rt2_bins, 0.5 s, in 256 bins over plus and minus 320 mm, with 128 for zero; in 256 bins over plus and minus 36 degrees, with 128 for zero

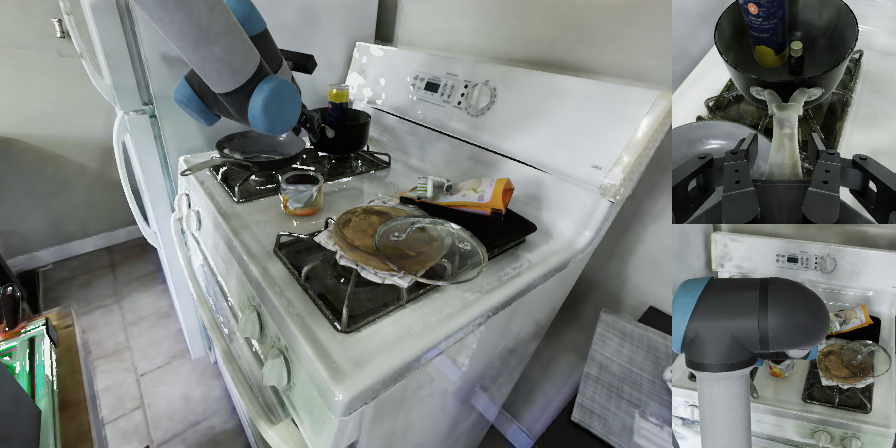R 626 317 112, 58 27 -77, 38 -92 -4, 45. Camera 256 -346 350, 49 68 -54, 83 -55 5

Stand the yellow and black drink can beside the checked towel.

0 127 128 135 128 128 128 0
